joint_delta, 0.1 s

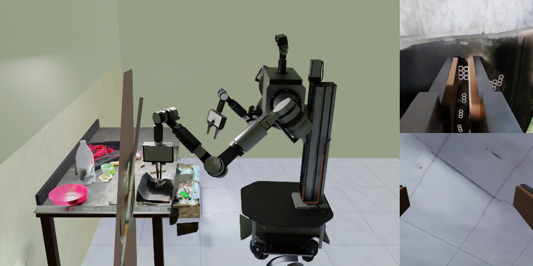R joints 114 -62 -92 -115 33 118 -26, 466 -462 -77, 28 1 -96, 64 -75 18, 74. L joints -139 -76 124 -86 -38 118 52, 678 441 40, 2 0 -100, -100 -2 -2, 7. Torso joints 378. Base. Camera 364 2107 873, 7 -94 -34, -100 -7 0

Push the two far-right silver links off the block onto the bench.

L480474512535507491494498 B500500500
